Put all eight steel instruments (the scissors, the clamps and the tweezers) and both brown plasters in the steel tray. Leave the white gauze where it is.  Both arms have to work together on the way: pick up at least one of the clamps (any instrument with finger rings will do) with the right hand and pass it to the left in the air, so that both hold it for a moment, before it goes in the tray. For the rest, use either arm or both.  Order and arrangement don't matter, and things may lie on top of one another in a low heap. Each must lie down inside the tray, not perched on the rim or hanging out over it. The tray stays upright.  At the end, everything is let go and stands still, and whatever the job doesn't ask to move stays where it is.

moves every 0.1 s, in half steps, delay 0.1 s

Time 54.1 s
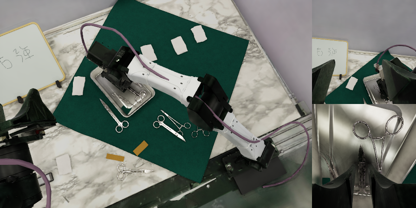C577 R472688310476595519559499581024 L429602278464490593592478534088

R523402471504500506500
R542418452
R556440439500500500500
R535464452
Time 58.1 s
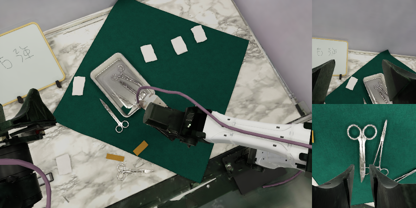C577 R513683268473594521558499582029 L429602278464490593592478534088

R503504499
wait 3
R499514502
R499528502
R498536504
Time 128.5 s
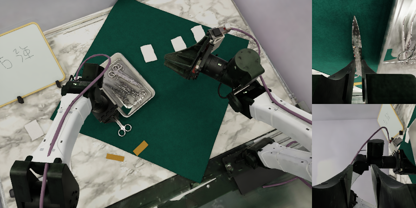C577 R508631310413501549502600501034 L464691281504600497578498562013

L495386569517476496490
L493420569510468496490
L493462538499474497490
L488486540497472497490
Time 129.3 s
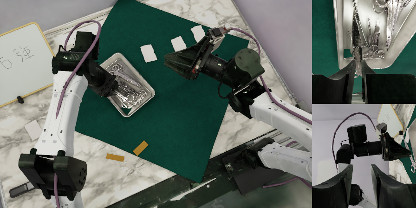C577 R508631310413501549502600501034 L466679306506599511563488577013

L480508522501482498490
L483512519503484499490
L483512525504486500490
L482502527509488499490
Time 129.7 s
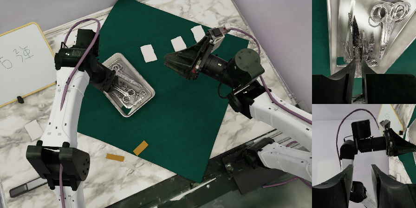C577 R508631310413501549502600501034 L466685308506600508558490581013

L483496525511492500490
L484490524513494501490
L483492519511494500490
L482500512508496501490
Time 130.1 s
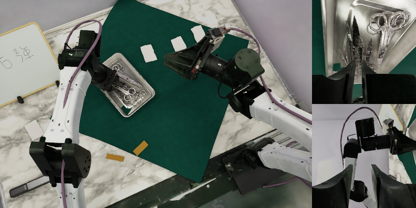C577 R508631310413501549502600501034 L466687310505599510556489582013

L482502508506496500490
L482500508506496500490
L484494508506496500490
L483486510509496499490
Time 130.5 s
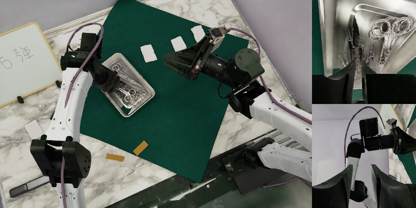C577 R508631310413501549502600501034 L465691310505599509556489582013

L483482510509496499490
L484482508507496499490
L484478508506496500490
L484476508508498501490
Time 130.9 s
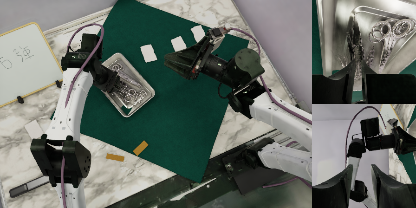C577 R508631310413501549502600501034 L466691310505599509556489582013

L484478508506498500490
L486478507506498500490
L489478506506498500490
L496478505
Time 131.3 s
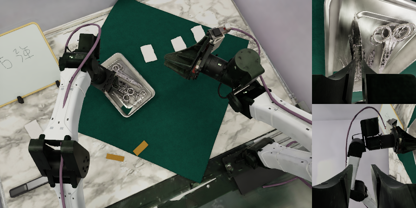C577 R508631310413501549502600501034 L463691311505599510554488583013

L504480502
L506482500
L508486501
L507492499
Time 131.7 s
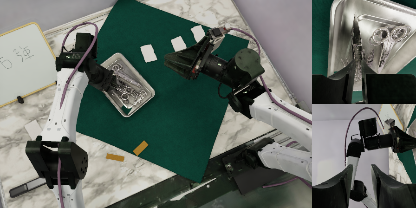C577 R508631310413501549502600501034 L462689311505599513554487583013

L507498499
L505500498
L503502497
hold
L501498498500502500514
L501496498500502500513
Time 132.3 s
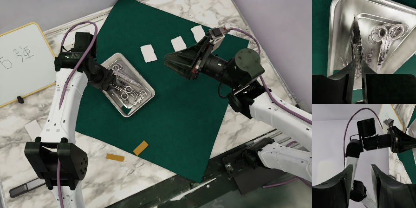C577 R508631310413501549502600501034 L462689311505599513554486583013

L501476498500502500512
L501456498
L502432468497498501500
L504418439497496503500
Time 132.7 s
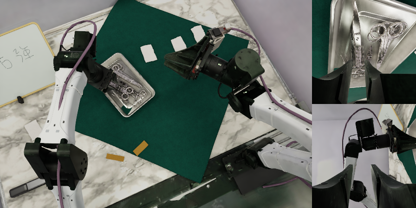C577 R508631310413501549502600501034 L462684312505599515554485583024

L503442404491490505500
L504464391490484509500
L506488398491480511500
L504510439494482508500
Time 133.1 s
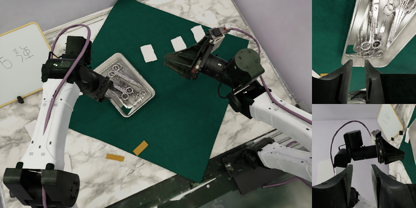C577 R508631310413501549502600501034 L463674295502599511551490585024

L503522447494482508507
L500526444495480511507
L499524424493478512506
L501512440496480509500
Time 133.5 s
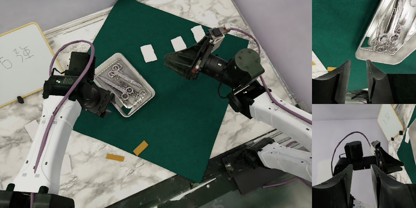C577 R508631310413501549502600501034 L463676283498600506545496589031

L502504444500480511500
L499512441497478512500
L497522419492476514500
L498520436493480512500
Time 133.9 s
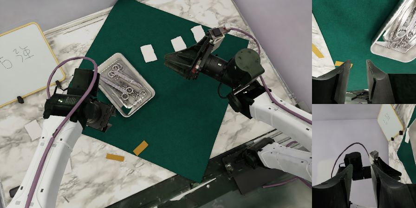C577 R508631310413501549502600501034 L464675272493600505539498592031

L496518436494480510508
L495520433493478512508
L496526412490476513506
L497522429490480513500
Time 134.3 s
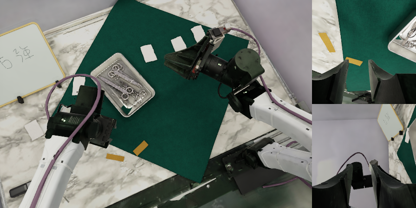C577 R508631310413501549502600501034 L464675261490599503532500595039

L496528438491482511500
L493536445491482511500
L490548435486484512500
L493542443489486511500
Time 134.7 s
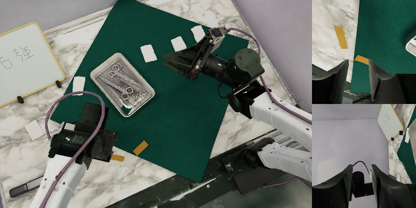C577 R508631310413501549502600501034 L464678252487599500526503597039

L495532461494488508500
L494532478496490509500
L493536486495492507500
L493538491495494507500
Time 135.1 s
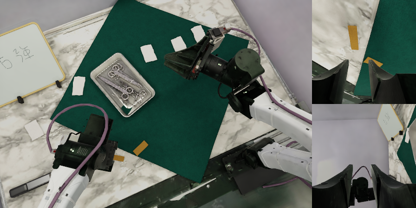C577 R508631310413501549502600501034 L465680247486599500522503597039

L493540491493496506500
L493538491493496506500
L493538491493496506500
L493536491492496508500
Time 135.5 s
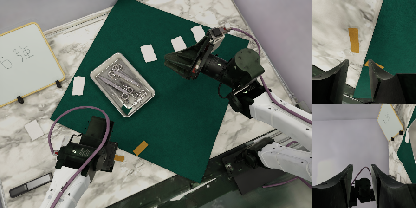C577 R508631310413501549502600501034 L464683247486599500522503598039

L493532491492496508500
L495526491492496508500
L493526491492498508500
L494524489491498507500
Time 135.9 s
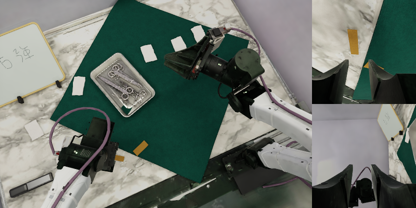C577 R508631310413501549502600501034 L465684247486599501521502598039

L492524488491498507500
L494522489491498507500
L493520491491498505500
L496512494494498504500
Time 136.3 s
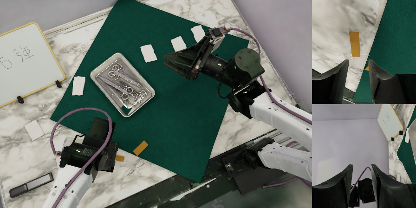C577 R508631310413501549502600501034 L464686246483599498521506598039

L497504497
hold
hold
hold
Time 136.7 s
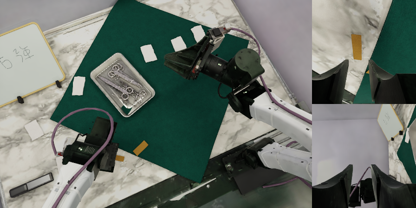C577 R508631310413501549502600501034 L463687246482598497520507598039

L499512497
L498524495501502498500
L496534494
L499528497
L500524506
L500520511
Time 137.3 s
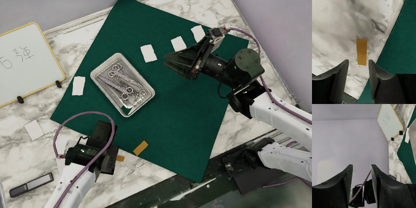C577 R508631310413501549502600501034 L463691243482598496520508598039

L499522508
L500518506
L500518506
L497518507
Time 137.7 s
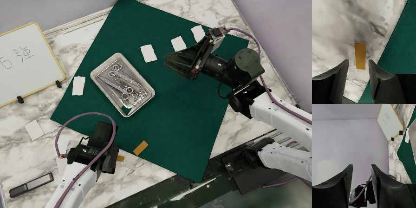C577 R508631310413501549502600501034 L463694244482598496520507598039

L498516506
L498512506
L498506506
L498502506
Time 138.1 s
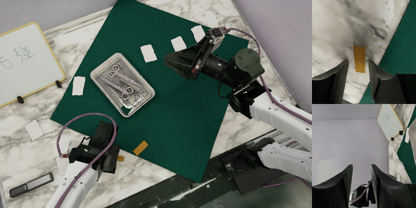C577 R508631310413501549502600501034 L463696244482598497520507598039

L498502506
L498502506
L498502506
L498502506
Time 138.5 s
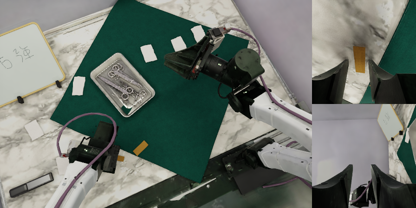C577 R508631310413501549502600501034 L463696244482598497521507597039

L498502504
hold
hold
hold
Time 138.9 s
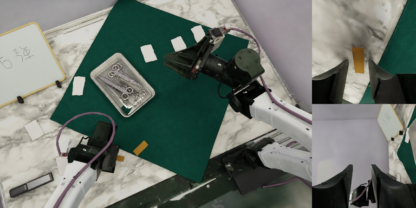C577 R508631310413501549502600501034 L463696244483598497522507597039

L500502500500500500461
L500502500500500500461
L500502496497500501474
L499502491496500500485
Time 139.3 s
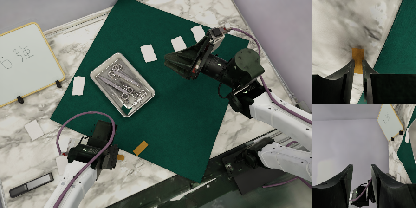C577 R508631310413501549502600501034 L463696246483599499521505598017

L499502491496500500485
L499502491496500500485
L499492491
L499484493
L500464494
L500446494
L500412511500502500490
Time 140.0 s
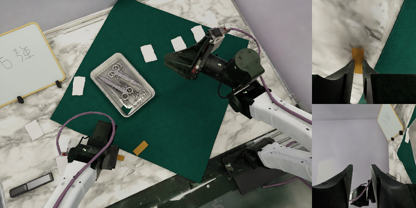C577 R508631310413501549502600501034 L462695244482598495521508597017

L500382537507502499490
L499384565513504499490
L494400576513506499490
L490422576511508500490
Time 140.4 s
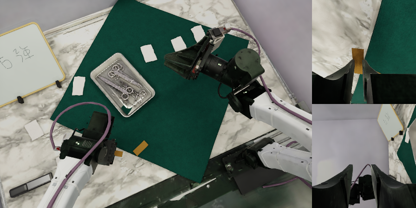C577 R508631310413501549502600501034 L463682252483599500521503598017

L492450551506506502490
L491466557506508502490
L492472566510508502490
L490470591513508501490
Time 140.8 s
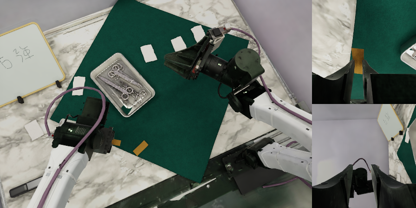C577 R508631310413501549502600501034 L462679260483599500524504597016

L491470579515508500490
L493470584517508501490
L494468588519510501490
L493466610522510500490
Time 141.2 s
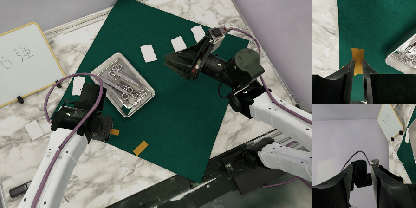C577 R508631310413501549502600501034 L460679270483599503526501597016

L493470590519508501490
L493470590519508501490
L494468593520508500490
L494462612522508500490
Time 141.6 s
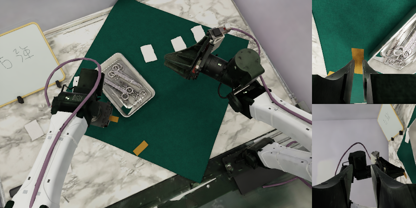C577 R508631310413501549502600501034 L460678282484598508528497596016

L494466588519506501490
L493468584517508501490
L494468582517508501490
L492462603520510500490
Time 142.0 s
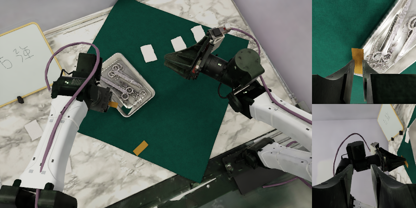C577 R508631310413501549502600501034 L459678295484598513530492595017

L492466581517508501490
L494474576513508499490
L495480574513508499490
L496480592515508500490
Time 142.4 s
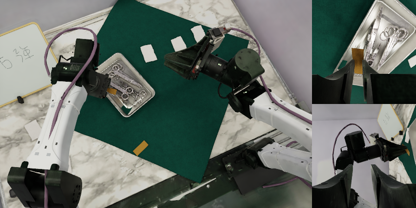C577 R508631310413501549502600501034 L457678307484597518533488594017

L498482573513506499490
L499498549510506498490
L501506529507504499490
L502506527508504497490
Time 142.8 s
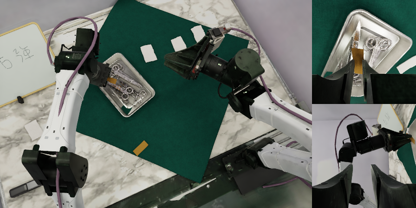C577 R508631310413501549502600501034 L456683315483597520534487593017

L504508532510504498490
L503502534512504496490
L506496533514504497490
L507488531517504496490
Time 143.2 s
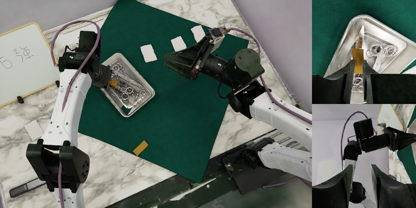C577 R508631310413501549502600501034 L456688316483597518534489593017

L506490528515502495490
L506494522512502496490
L505488524514502497490
L505492524514502497490
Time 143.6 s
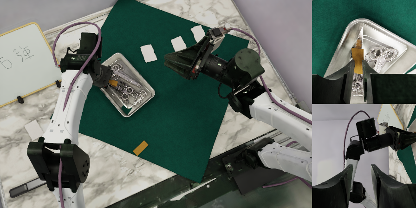C577 R508631310413501549502600501034 L456691316483597519535488593017

L506490522512502496490
L506484522512502496490
L505484519512502498490
L506484518510502498490
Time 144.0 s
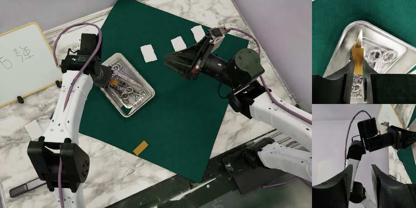C577 R508631310413501549502600501034 L456691317484597520534487593017

L506484518510502498490
L506484518510502498490
L505484515510502498490
L504484510508502497490
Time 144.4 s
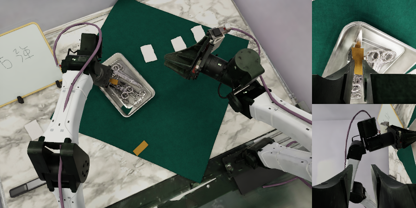C577 R508631310413501549502600501034 L456691318484596522535485593017

L503484508505502498490
L502484505
L501484503
L501484503
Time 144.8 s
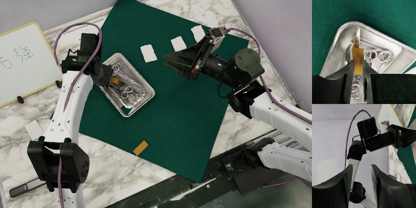C577 R508631310413501549502600501034 L457691319485596523535483592017

L501486503
L501486503
L501486503
L499486502
L499486502
L499486502
L499488502
L499488502
L499490502
L500496500
hold
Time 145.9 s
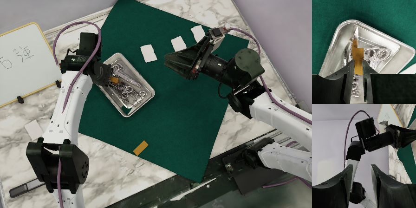C577 R508631310413501549502600501034 L457690319485596524535482592017

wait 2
L500496500500500500514
L500494500500500500513
L500474500500500500512
L500454500
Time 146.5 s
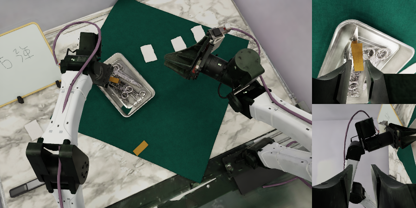C577 R508631310413501549502600501034 L457689319485596524535482592028

L510432480499508502500
L520424456495514502500
L530450432488530504500
L539470423484542506500
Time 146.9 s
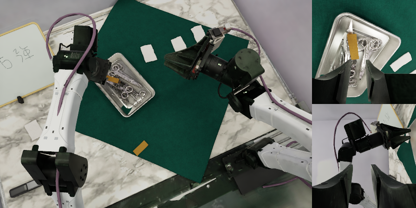C577 R508631310413501549502600501034 L457676318486595528538479590028

L544502421482554508500
L549526423479560509500
L550538428479562509500
L545536434482562508500
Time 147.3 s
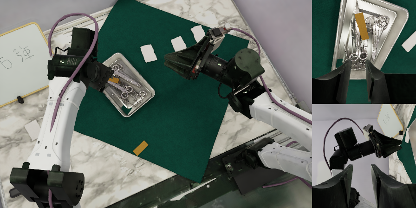C577 R508631310413501549502600501034 L462672307489596525560486579028

L542528440485564509505
L543522444488564508505
L542518446491564507505
L543520444489564506500
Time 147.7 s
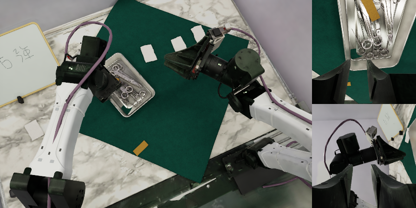C577 R508631310413501549502600501034 L466674298491597522580494560033

L543524444489564506500
L543524444489564506500
L542526442487564505500
L542526442487562505500
